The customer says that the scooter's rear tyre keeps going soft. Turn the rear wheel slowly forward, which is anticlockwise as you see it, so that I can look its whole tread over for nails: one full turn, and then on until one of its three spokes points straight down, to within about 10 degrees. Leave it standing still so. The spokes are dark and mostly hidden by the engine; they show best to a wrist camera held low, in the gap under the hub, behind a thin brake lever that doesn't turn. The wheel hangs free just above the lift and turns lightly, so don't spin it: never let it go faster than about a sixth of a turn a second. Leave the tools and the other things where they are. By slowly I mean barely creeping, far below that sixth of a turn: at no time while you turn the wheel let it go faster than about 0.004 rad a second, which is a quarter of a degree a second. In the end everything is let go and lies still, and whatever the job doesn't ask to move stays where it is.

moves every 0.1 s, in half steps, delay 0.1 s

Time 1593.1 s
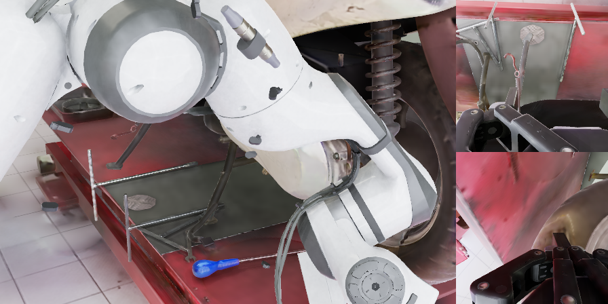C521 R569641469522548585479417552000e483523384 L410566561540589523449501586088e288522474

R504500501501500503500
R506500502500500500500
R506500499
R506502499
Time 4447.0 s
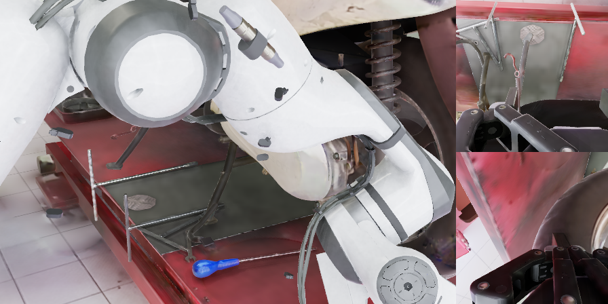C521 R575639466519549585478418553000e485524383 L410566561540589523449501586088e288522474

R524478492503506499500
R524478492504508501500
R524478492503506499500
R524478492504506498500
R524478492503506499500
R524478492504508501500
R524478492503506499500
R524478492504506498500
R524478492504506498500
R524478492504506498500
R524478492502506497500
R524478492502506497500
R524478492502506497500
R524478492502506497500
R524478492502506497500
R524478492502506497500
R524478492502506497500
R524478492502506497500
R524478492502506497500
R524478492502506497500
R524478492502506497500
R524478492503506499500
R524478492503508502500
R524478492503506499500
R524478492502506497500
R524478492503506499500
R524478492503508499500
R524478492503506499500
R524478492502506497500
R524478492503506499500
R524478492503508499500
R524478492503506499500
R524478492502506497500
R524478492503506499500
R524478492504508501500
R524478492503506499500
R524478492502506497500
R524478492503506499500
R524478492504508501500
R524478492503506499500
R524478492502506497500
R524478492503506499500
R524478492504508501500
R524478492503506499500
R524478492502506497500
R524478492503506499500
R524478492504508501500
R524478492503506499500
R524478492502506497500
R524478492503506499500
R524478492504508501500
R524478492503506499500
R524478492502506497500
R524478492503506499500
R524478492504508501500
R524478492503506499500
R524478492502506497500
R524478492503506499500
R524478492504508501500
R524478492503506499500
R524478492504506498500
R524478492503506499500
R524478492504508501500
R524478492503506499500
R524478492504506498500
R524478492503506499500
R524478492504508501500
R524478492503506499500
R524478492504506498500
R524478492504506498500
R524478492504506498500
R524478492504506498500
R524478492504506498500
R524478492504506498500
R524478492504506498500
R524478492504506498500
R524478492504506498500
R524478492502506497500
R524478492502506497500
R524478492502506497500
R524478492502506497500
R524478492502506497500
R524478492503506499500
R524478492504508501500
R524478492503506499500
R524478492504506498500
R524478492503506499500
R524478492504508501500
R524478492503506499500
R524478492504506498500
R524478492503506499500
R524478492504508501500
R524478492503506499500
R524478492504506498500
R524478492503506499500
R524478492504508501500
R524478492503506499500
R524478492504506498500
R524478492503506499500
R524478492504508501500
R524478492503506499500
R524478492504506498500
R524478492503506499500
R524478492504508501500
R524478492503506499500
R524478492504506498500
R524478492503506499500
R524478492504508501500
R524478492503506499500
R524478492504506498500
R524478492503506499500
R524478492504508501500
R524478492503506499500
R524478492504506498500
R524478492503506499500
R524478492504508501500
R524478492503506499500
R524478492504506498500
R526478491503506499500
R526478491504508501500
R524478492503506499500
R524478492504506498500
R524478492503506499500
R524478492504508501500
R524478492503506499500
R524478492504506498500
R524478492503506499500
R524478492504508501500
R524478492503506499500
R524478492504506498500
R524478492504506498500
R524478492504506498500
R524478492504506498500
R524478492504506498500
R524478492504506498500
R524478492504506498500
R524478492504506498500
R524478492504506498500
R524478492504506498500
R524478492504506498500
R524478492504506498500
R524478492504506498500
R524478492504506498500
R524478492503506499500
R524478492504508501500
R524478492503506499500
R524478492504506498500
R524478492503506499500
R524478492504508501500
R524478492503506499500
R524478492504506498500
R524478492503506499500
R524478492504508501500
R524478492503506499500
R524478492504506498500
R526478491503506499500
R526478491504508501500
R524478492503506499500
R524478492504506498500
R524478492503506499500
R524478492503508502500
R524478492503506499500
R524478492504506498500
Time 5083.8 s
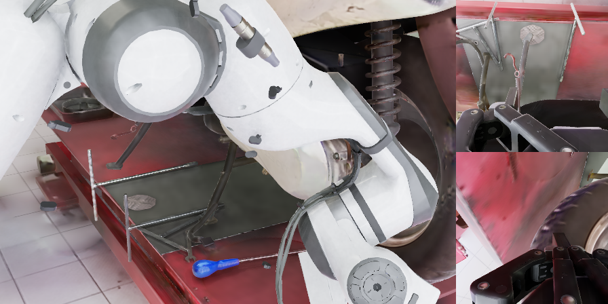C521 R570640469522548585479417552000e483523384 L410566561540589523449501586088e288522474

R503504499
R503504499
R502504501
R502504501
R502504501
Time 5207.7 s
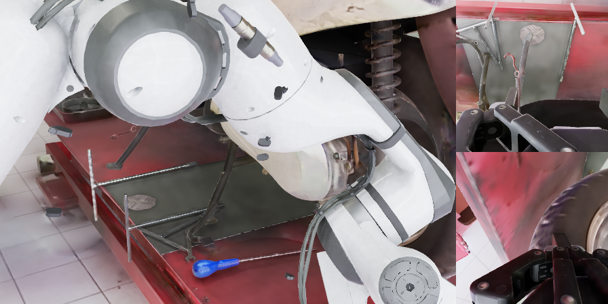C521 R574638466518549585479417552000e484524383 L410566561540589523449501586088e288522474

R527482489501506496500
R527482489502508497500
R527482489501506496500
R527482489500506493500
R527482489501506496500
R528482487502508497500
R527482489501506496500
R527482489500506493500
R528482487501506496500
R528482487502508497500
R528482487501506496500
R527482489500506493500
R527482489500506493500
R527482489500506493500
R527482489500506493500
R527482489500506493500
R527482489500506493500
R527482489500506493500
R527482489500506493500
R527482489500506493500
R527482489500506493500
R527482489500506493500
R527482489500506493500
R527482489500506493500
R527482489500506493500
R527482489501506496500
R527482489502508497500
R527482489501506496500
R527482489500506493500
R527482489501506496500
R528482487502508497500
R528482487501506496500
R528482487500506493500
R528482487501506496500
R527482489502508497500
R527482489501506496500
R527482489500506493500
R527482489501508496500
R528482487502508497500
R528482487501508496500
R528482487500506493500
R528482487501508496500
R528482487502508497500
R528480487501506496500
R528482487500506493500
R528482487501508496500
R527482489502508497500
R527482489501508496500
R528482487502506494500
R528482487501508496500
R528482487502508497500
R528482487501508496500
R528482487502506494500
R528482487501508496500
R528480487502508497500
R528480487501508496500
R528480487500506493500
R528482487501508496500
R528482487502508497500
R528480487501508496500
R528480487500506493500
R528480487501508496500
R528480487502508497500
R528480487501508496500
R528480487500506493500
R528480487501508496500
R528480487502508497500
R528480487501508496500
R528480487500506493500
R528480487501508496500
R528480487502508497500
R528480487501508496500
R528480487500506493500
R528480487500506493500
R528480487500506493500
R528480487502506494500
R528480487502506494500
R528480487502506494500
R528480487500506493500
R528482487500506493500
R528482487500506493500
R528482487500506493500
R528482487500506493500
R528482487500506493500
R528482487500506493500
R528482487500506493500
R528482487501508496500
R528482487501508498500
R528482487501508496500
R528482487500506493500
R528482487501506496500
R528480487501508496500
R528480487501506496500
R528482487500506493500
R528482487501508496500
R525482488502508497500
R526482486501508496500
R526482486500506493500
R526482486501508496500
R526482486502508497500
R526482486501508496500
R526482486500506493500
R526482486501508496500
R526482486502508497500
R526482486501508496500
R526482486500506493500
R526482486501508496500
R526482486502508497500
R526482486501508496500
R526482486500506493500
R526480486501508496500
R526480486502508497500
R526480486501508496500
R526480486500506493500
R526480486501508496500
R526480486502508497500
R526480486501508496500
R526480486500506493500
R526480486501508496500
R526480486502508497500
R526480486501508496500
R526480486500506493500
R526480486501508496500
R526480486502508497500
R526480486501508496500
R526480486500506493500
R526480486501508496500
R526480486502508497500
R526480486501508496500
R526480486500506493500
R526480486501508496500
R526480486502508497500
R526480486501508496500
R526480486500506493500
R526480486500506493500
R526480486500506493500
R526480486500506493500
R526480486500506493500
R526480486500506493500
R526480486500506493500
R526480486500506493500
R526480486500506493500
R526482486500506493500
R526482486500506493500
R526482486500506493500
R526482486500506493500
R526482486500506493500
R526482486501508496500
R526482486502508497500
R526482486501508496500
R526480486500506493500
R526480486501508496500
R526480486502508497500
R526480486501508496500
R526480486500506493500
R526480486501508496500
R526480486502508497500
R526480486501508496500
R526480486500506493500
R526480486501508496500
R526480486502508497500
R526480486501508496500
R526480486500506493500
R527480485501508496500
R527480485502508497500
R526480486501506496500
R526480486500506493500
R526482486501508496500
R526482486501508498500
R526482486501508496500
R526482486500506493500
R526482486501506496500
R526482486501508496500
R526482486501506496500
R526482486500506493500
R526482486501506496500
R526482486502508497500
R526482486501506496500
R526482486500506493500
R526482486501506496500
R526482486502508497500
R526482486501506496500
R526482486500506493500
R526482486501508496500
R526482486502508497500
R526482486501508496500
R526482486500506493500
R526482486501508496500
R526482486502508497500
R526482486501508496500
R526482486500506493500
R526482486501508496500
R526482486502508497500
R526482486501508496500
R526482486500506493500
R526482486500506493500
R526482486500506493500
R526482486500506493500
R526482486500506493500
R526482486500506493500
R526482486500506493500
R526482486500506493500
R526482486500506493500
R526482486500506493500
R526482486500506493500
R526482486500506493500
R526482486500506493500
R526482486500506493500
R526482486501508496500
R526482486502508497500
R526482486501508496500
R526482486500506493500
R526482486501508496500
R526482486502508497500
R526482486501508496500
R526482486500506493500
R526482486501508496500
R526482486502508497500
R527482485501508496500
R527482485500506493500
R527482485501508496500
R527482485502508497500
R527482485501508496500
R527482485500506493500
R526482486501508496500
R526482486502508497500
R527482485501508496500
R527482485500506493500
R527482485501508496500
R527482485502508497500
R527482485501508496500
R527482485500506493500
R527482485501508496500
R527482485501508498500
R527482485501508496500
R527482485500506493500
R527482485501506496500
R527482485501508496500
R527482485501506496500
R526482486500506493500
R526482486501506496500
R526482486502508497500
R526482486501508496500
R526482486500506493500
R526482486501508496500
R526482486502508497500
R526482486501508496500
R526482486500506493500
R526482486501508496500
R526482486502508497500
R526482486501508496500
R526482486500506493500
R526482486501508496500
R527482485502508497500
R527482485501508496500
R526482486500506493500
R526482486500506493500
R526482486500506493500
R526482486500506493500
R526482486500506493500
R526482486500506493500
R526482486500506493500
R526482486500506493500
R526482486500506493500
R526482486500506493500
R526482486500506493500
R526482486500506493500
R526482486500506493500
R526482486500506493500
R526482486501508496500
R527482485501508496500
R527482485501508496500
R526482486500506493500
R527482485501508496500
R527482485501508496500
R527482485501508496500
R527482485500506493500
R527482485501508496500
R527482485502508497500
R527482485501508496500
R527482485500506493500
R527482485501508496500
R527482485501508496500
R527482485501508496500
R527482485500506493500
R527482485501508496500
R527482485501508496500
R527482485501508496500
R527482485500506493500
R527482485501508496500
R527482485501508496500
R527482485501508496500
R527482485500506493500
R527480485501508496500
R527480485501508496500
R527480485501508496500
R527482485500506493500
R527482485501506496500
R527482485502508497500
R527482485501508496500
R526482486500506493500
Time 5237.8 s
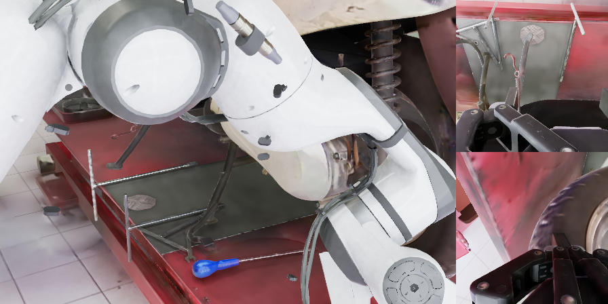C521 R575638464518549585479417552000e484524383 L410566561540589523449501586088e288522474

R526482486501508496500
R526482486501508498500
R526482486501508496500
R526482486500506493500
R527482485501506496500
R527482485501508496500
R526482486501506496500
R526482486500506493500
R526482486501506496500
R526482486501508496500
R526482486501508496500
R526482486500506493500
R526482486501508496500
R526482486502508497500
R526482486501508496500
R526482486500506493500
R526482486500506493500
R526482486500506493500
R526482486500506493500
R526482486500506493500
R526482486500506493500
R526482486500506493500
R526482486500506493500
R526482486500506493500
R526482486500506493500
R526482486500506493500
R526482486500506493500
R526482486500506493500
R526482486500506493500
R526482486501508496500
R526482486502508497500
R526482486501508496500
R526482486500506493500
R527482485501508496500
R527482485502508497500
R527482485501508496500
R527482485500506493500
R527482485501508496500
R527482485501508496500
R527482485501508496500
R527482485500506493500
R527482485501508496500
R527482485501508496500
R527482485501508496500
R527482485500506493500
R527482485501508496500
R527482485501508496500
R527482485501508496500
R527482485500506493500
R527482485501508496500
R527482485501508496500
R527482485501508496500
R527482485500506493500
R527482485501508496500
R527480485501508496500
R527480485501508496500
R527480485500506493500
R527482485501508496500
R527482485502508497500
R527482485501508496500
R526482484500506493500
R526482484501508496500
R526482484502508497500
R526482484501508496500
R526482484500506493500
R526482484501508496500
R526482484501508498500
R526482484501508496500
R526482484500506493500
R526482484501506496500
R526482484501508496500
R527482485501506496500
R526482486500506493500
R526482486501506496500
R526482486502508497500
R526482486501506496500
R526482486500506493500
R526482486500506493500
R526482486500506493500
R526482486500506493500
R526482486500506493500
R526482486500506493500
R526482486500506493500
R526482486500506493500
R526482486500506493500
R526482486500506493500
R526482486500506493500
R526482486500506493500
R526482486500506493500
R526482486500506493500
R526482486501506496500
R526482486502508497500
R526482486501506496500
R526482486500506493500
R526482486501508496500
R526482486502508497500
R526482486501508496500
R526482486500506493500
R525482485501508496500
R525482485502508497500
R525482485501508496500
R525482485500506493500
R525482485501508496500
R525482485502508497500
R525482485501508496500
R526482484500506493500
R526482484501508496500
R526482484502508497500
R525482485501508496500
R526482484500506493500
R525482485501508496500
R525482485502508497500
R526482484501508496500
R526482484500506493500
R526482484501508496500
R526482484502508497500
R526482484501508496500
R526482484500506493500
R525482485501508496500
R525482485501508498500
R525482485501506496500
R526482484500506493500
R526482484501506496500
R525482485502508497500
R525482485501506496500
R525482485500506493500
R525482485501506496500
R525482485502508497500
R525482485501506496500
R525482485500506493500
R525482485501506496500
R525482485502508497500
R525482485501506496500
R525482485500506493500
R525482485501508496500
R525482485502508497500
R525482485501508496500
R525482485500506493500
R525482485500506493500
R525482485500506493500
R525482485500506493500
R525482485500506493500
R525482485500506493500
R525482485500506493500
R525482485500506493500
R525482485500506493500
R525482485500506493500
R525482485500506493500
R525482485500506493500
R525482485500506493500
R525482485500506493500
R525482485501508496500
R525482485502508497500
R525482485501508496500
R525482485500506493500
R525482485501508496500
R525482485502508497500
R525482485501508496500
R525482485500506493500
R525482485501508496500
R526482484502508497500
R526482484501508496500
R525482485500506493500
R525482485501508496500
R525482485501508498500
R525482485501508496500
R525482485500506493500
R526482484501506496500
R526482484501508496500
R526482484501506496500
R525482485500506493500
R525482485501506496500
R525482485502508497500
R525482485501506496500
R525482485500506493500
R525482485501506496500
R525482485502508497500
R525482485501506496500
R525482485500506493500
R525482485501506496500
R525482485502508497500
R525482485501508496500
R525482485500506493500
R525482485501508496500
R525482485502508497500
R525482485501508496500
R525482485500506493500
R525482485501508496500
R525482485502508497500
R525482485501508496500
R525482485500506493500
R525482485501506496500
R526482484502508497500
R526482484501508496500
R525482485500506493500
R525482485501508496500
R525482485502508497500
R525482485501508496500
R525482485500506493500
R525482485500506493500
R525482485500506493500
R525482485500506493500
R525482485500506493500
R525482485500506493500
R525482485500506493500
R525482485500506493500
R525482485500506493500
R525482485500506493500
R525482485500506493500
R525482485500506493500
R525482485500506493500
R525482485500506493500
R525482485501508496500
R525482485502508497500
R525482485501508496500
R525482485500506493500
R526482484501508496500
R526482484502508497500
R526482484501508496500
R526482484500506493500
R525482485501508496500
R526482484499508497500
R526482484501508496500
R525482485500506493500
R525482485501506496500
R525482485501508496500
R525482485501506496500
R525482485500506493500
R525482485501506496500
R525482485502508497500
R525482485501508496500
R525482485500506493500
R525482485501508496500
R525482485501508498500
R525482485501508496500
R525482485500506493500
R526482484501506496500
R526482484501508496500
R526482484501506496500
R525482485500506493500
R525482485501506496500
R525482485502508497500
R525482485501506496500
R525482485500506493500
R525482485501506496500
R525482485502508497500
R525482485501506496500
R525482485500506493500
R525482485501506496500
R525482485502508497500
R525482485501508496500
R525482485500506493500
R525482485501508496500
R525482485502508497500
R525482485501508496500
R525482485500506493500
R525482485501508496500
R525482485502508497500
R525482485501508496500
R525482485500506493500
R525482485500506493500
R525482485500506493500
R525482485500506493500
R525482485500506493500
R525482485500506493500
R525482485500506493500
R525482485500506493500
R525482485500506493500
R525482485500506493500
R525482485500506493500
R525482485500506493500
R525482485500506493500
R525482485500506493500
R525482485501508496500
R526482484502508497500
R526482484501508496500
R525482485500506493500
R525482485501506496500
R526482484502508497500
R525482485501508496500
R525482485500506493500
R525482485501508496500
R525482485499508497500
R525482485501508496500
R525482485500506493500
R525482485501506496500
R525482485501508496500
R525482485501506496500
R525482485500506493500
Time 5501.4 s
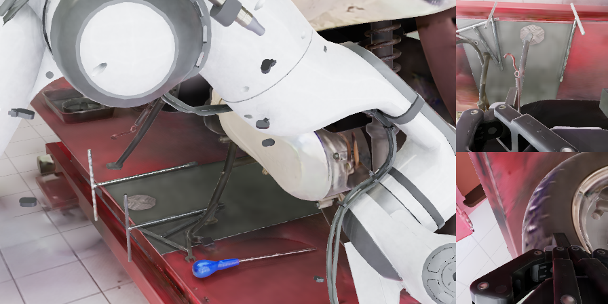C521 R581627453518549585479417552000e481519378 L410566561540589523449501586088e288522474

R521476490502508497500
R521476490502506494500
R521476490502506494500
R521476490502506494500
R521476490502506494500
R521476490502506494500
R521476490502506494500
R521476490502506494500
R521476490502506494500
R521476490502506494500
R521476490502506494500
R521476490502506494500
R521476490502506494500
R521476490502506494500
R521476490502506494500
R521476490502506494500
R521476490502506494500
R521476490502508497500
R521476490502506494500
R522476489502506494500
R522476489502506494500
R522476489502508497500
R522476489502506494500
R522476489502506494500
R522474489502506494500
R522474489502508497500
R522476489502506494500
R521476490502506494500
R521476490502506494500
R522476489502508497500
R522476489502506494500
R522476489502506494500
R522476489502506494500
R522474489502508497500
R522474489502506494500
R522474489502506494500
R522474489502506494500
R521476490502508497500
R521476490503506495500
R521476490502506494500
R521476490503506495500
R521476490502508497500
R521476490503506495500
R521476490502506494500
R521476490503506495500
R521476490502508497500
R521476490503506495500
R521476490502506494500
R521476490503506495500
R521476490502508497500
R521476490503506495500
R521476490502506494500
R521476490503506495500
R521476490502508497500
R521476490502506494500
R521476490502506494500
R521476490502506494500
R521476490502508497500
R521476490502506494500
R521476490502506494500
R521476490502506494500
R521476490502508497500
R522476489502506494500
R522476489502506494500
R522476489502506494500
R522476489502506494500
R522476489502506494500
R522476489502506494500
R522476489502506494500
R522476489502506494500
R522476489502506494500
R522476489502506494500
R522476489502506494500
R522476489502506494500
R522476489502506494500
R522476489502506494500
R522476489502506494500
R522476489502506494500
R522476489502508497500
R522476489502506494500
R522476489502506494500
R522474489502506494500
R522474489502508497500
R522476489502506494500
R522476489502506494500
R522476489502506494500
R522476489502508497500
R522476489502506494500
R521476490502506494500
R522476489502506494500
R522474489502508497500
R522474489502506494500
R522474489502506494500
R522474489502506494500
R521476490502508497500
R521476490503506495500
R521476490502506494500
R521476490503506495500
R521476490502508497500
R521476490503506495500
R521476490502506494500
R521476490503506495500
R521476490502508497500
R521476490503506495500
R521476490502506494500
R521476490503506495500
R521476490502508497500
R521476490503506495500
R521476490502506494500
R521476490502506494500
R521476490502508497500
R521476490502506494500
R521476490502506494500
R521476490502506494500
R521476490502508497500
R521476490502506494500
R521476490502506494500
R521476490502506494500
R521476490502508497500
R521474490502506494500
R521474490502506494500
R522474489502506494500
R522476489502508497500
R521476490503506495500
R521476490502506494500
R521476490502506494500
R521476490502506494500
R521476490502506494500
R521476490502506494500
R521476490502506494500
R521476490502506494500
R521476490502506494500
R521476490502506494500
R521476490502506494500
R521476490502506494500
R521476490502506494500
R521476490502506494500
R521476490502506494500
R521476490503506495500
R521476490502508497500
R521476490503506495500
R521476490502506494500
R521476490502506494500
R521476490502508497500
R521476490502506494500
R521476490502506494500
R521476490502506494500
R521474490502508497500
R521474490502506494500
R521474490502506494500
R521474490502506494500
R521474490502508497500
R521476490503506495500
R521476490502506494500
R521474490502506494500
R521476490502508497500
R521476490502506494500
R521476490502506494500
R521474490502506494500
R521474490502508497500
R521474490502506494500
R521474490502506494500
R522474489502506494500
R521474490502508497500
R521476490503506495500
R521476490502506494500
R521476490503506495500
R521476490502508497500
R521476490502506494500
R521476490502506494500
R521476490502506494500
R521476490502508497500
R521474490502506494500
R521474490502506494500
R521474490502506494500
R521476490502508497500
R521476490503506495500
R521476490502506494500
R521474490503506495500
R521476490502508497500
R521476490503506495500
R521476490502506494500
R521476490502506494500
R521476490502508497500
R521476490502506494500
R521474490502506494500
R521474490502506494500
R521474490502506494500
R521476490502506494500
R521476490502506494500
R521476490502506494500
R521476490502506494500
R521476490502506494500
R521476490502506494500
R521476490502506494500
R521476490502506494500
R521476490502506494500
R521476490502506494500
R521476490502506494500
R521476490503506495500
R521476490502508497500
R521476490503506495500
R521476490502506494500
R521476490502506494500
R521476490502508497500
R521476490502506494500
R521476490502506494500
R521476490502506494500
R521474490502508497500
R521474490502506494500
R521474490502506494500
R521474490502506494500
R521474490502508497500
R521476490503506495500
R521476490502506494500
R521476490502506494500
R521476490502508497500
R521476490502506494500
R521476490502506494500
R521474490502506494500
R521474490502508497500
R521474490502506494500
R521474490502506494500
R521474490502506494500
R521474490502508497500
R521474490503506495500
R521474490502506494500
R521474490502506494500
R521476490502508497500
R521476490502506494500
R521476490502506494500
R521476490502506494500
R521476490502508497500
R521476490502506494500
R521476490502506494500
R521476490502506494500
R521476490502508497500
R521474490502506494500
R521474490502506494500
R521474490502506494500
R521476490502508497500
R521476490503506495500
R521476490502506494500
R521476490503506495500
R521476490502508497500
R521476490503506495500
R521476490502506494500
R521476490502506494500
R521476490502506494500
R521476490502506494500
R521476490502506494500
R521476490502506494500
R521476490502506494500
R521476490502506494500
R521476490502506494500
R521476490502506494500
R521476490502506494500
R521476490502506494500
R521476490502506494500
R521476490502506494500
R521476490502506494500
R521476490502508497500
R521474490502506494500
R521474490502506494500
R521474490502506494500
R521474490502508497500
R521476490503506495500
R521476490502506494500
R521476490502506494500
R521476490502508497500
R521476490502506494500
R521476490502506494500
R521474490502506494500
R521474490502508497500
R521474490502506494500
R521476490502506494500
R521474490502506494500
R521474490502508497500
R521474490502506494500
R521474490502506494500
R521474490502506494500
R521474490502508497500
R521474490503506495500
R521474490502506494500
R521474490502506494500
R521476490502508497500
R521476490503506495500
R521476490502506494500
R521476490502506494500
R521476490502508497500
R521476490502506494500
R521476490502506494500
R521476490502506494500
R521476490502508497500
R521476490502506494500
R521474490502506494500
R521476490502506494500
R521476490502508497500
R521476490502506494500
R521474490502506494500
R521474490502506494500
R521474490502508497500
R521476490502506494500
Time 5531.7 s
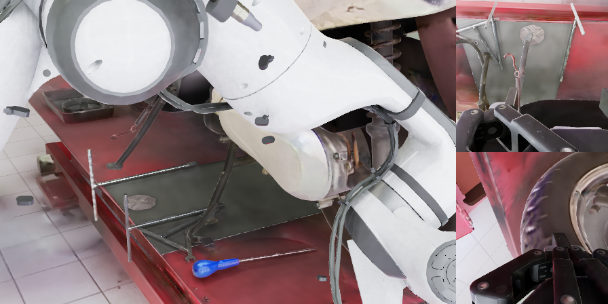C521 R582626452518549585479417552000e481519378 L410566561540589523449501586088e288522474

R521474490502506494500
R521474490502506494500
R521474490502508497500
R521476490503506495500
R521476490502506494500
R521476490502506494500
R521476490502506494500
R521476490502506494500
R521476490502506494500
R521476490502506494500
R521476490502506494500
R521476490502506494500
R521476490502506494500
R521476490502506494500
R521476490502506494500
R521476490502506494500
R521476490502506494500
R521476490502506494500
R521476490502506494500
R521476490502508497500
R521476490502506494500
R521476490502506494500
R521474490502506494500
R521474490502508497500
R521474490502506494500
R521474490502506494500
R521474490502506494500
R521474490502508497500
R521476490503506495500
R521476490502506494500
R521476490502506494500
R521476490502508497500
R521476490502506494500
R521476490502506494500
R521476490502506494500
R521474490502508497500
R521474490502506494500
R521474490502506494500
R521474490502506494500
R521474490502508497500
R521476490503506495500
R521476490502506494500
R521474490502506494500
R521476490502508497500
R521476490502506494500
R521474490502506494500
R521474490502506494500
R521476490502508497500
R521476490503506495500
R521476490502506494500
R521476490503506495500
R521476490502508497500
R521476490502506494500
R521476490502506494500
R521474490502506494500
R521474490502508497500
R521474490502506494500
R521474490502506494500
R521474490502506494500
R521474490502508497500
R521476490503506495500
R521476490502506494500
R521476490502506494500
R521476490502508497500
R521476490502506494500
R521476490502506494500
R521476490502506494500
R521476490502506494500
R521476490502506494500
R521476490502506494500
R521476490502506494500
R521476490502506494500
R521476490502506494500
R521476490502506494500
R521476490502506494500
R521476490502506494500
R521476490502506494500
R521476490502506494500
R521476490502506494500
R521476490502506494500
R521474490502508497500
R521476490502506494500
R521476490502506494500
R521474490502506494500
R521474490502508497500
R521474490502506494500
R521474490502506494500
R521474490502506494500
R521474490502508497500
R521476490503506495500
R521476490502506494500
R521476490502506494500
R521476490502508497500
R521476490502506494500
R521476490502506494500
R521476490502506494500
R521474490502508497500
R521474490502506494500
R521474490502506494500
R521474490502506494500
R521474490502508497500
R521476490502506494500
R521476490502506494500
R521476490502506494500
R521476490502508497500
R521474490502506494500
R521474490502506494500
R521474490502506494500
R521476490502508497500
R521476490503506495500
R521476490502506494500
R521476490503506495500
R521476490502508497500
R521476490503506495500
R521476490502506494500
R521474490502506494500
R521476490502508497500
R521476490502506494500
R521476490502506494500
R521476490502506494500
R521474490502508497500
R521474490502506494500
R521474490502506494500
R521474490502506494500
R521474490502508497500
R521476490503506495500
R520476492502506494500
R520476492503506492500
R520476492502506494500
R521476490502506494500
R520476492502506494500
R520476492502506494500
R520476492502506494500
R520476492502506494500
R520476492502506494500
R520476492502506494500
R520476492502506494500
R520476492502506494500
R520476492502506494500
R520476492502506494500
R520476492502506494500
R520476492502508497500
R521476490502506494500
R521476490502506494500
R521476490502506494500
R521474490502508497500
R521474490502506494500
R521474490503506492500
R521474490502506494500
R521474490502508497500
R521474490502506494500
R521474490503506492500
R521474490502506494500
R521474490502508497500
R521474490502506494500
R521474490503506492500
R521474490502506494500
R521474490502508497500
R521474490502506494500
R521474490503506492500
R521474490502506494500
R521474490503508495500
R521474490502506494500
R521474490503506492500
R521474490502506494500
R521474490503508495500
R521474490502506494500
R521474490503506492500
R521474490502506494500
R521474490503508495500
R521474490502506494500
R521474490503506492500
R521474490502506494500
R521474490503508495500
R521474490502506494500
R521474490503506492500
R521474490502506494500
R521474490503508495500
R521474490502506494500
R521474490503506492500
R521474490502506494500
R521474490503508495500
R521474490502506494500
R521474490503506492500
R521474490502506494500
R521474490502508497500
R521474490502506494500
R521474490503506492500
R521474490503506492500
R521474490503506492500
R521474490503506492500
R521474490503506492500
R521474490503506492500
R521474490503506492500
R521474490503506492500
R521474490503506492500
R521474490503506492500
R521474490503506492500
R521474490503506492500
R521474490503506492500
R521474490503506492500
R521474490502506494500
R521474490503508495500
R521474490502506494500
R521474490503506492500
R521474490502506494500
R521474490503508495500
R521474490502506494500
R521474490503506492500
R521474490502506494500
R521474490503508495500
R521474490502506494500
R521474490503506492500
R521474490502506494500
R521474490502508497500
R521474490502506494500
R521474490503506492500
R521474490502506494500
R521474490503508495500
R521474490502506494500
R521474490503506492500
R521474490502506494500
R521474490503508495500
R521474490502506494500
R521472490503506492500
R521472490502506494500
R521474490503508495500
R521474490502506494500
R521474490503506492500
R521474490503506495500
R521474490502508497500
R521474490503506495500
R521474490503506492500
R521474490502506494500
R521474490502506497500
R521474490502506494500
R521474490502506494500
R520474492502506494500
R520476492502508497500
R520474492503506495500
R520474492502506494500
R520474492502506494500
R520474492502508497500
R520474492502506494500
R520474492502506494500
R521474490502506494500
R521474490502508497500
R520474492502506494500
R520474492503506492500
R520474492503506492500
R520474492503506492500
R520474492503506492500
R520474492503506492500
R520474492503506492500
R520474492503506492500
R520474492503506492500
R520474492503506492500
R520474492503506492500
R520474492503506492500
R520474492503506492500
R520474492503506492500
R520474492503506492500
R520474492502506494500
R520474492502506497500
R520474492502506494500
R521474490503506492500
R520474492502506494500
R520474492502508497500
R520474492503506495500
R520474492503506492500
R520474492502506494500
R520474492502506497500
R520474492502506494500
R520474492503506492500
R520474492503506495500
R520474492502506497500
R520474492503506495500
R520474492503506492500
